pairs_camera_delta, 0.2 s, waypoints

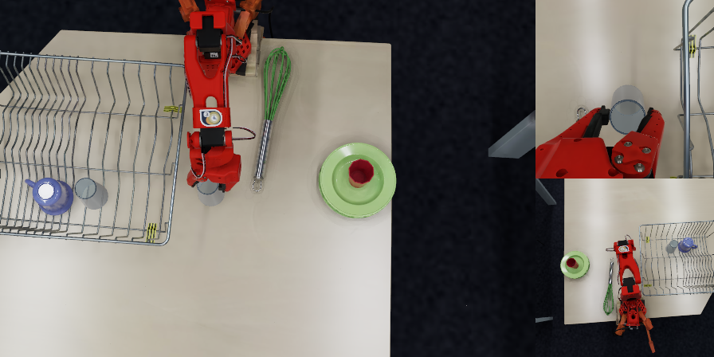R -93 10 1202, 1 44 90, -99 -12 7, 36. Camera 1262, 1 -22 -98

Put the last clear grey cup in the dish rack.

position x=-1 y=-1 z=-1 rotation rx=-0.6 ry=+0.0 rz=+0.0 grip=-36
